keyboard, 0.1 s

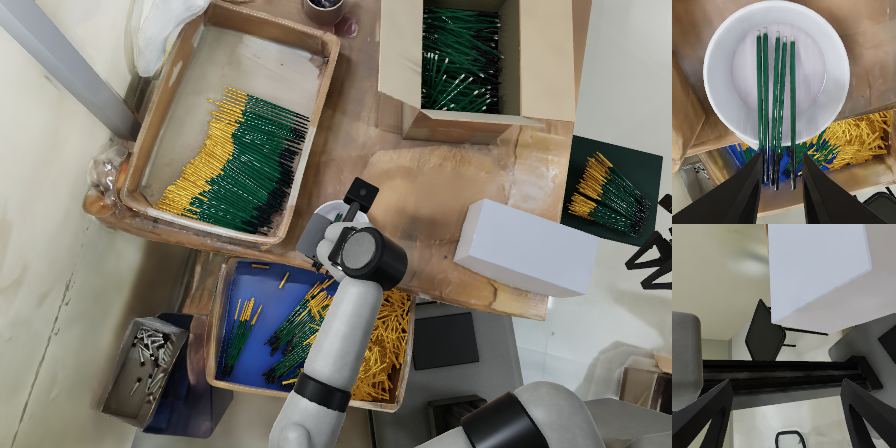R 579 827 56, -81 45 -38, 22 83 52, 69. L 47 829 95, 4 100 7, 88 0 -47, 25. Camera 940, 6 98 16, 100 -6 0

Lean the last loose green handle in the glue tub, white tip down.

L> a3 r13 w5 i1 z35
